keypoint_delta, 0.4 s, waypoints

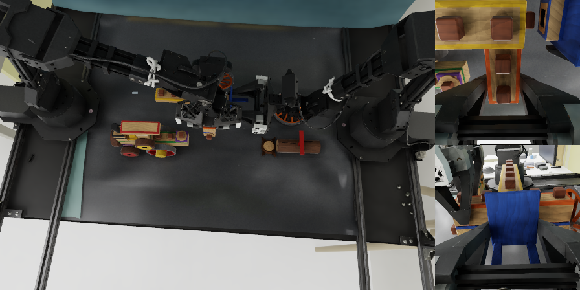R 44 668 308, -100 -2 7, 7 0 100, 50. L -14 672 246, 0 100 6, 100 0 -7, 31. Camera 811, 1 96 27, 100 -1 0

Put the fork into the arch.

R497500500503501543497501457 L500500501469500502531500497
